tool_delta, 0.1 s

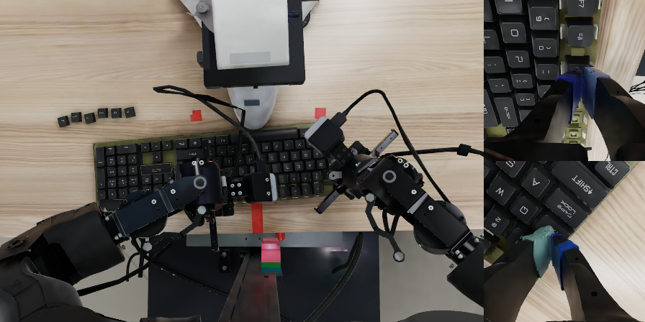R 127 814 51, -18 97 19, 70 -2 71, 0. L -73 810 -5, 3 100 -9, 9 -9 -99, 0. Camera 853, -4 100 7, 100 4 0

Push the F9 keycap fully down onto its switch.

R500500500500500500500 L493493484501501499526
